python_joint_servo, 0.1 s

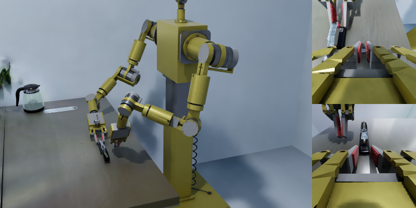R joints -66 91 -134 42 -79 48 -108, 477 34 17, 6 91 -40, 100 -6 0, 28. L joints -103 -84 125 -100 -44 83 52, 409 120 28, -2 -63 -78, -100 4 0, 11. Torso joints 233. Base. Camera 814 1782 872, -33 -88 -34, -94 35 0
right.servo_j([-1.160, 1.582, -2.341, 0.737, -1.380, 0.836, -1.887])
right.gripper.move(0.028)
left.servo_j([-1.796, -1.463, 2.177, -1.750, -0.773, 1.453, 0.909])
left.gripper.move(0.011)
torso.move(0.233)
base.move(0.000, 0.000, 0.000)

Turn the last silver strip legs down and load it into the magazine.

right.gripper.move(0.017)
left.servo_j([-1.836, -1.483, 2.234, -1.749, -0.706, 1.498, 0.842])
left.gripper.move(0.005)
